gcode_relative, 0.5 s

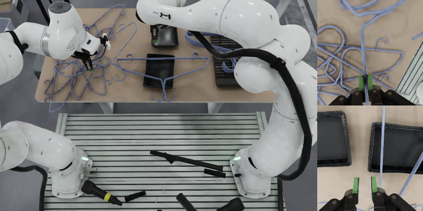R 520 29 139, -1 0 -100, -100 -3 1, 19. L 387 320 91, 0 -1 -100, -92 -40 0, 4. Camera -192 7 945, 42 0 -91, 0 -100 0

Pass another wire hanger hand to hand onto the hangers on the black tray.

T1 G91 G1 X0.1 Y0.1 Z0.1 A0.0 B0.1 C0.1 S19.8
T2 G91 G1 X13.7 Y-28.6 Z3.6 A-0.6 B-0.4 C-19.7 S0.0
